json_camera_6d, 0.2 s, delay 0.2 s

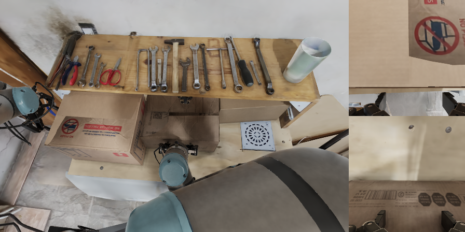R 20 120 797, 7 -7 99, -100 -5 7, 88. L -488 17 788, 35 43 83, -9 90 -43, 87. Camera 886, -5 -44 -90
{"right": {"position": [0.020, 0.120, 0.797], "rotation": [-0.043, 0.996, 0.073, -0.996, -0.048, 0.071], "gripper": 0.088}, "left": {"position": [-0.488, 0.017, 0.788], "rotation": [0.932, -0.071, -0.357, -0.094, 0.899, -0.427], "gripper": 0.087}}

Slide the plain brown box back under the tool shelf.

{"right": {"position": [0.021, 0.120, 0.797], "rotation": [-0.044, 0.996, 0.072, -0.996, -0.049, 0.070], "gripper": 0.088}, "left": {"position": [-0.460, 0.022, 0.793], "rotation": [0.931, -0.076, -0.358, -0.092, 0.899, -0.429], "gripper": 0.087}}
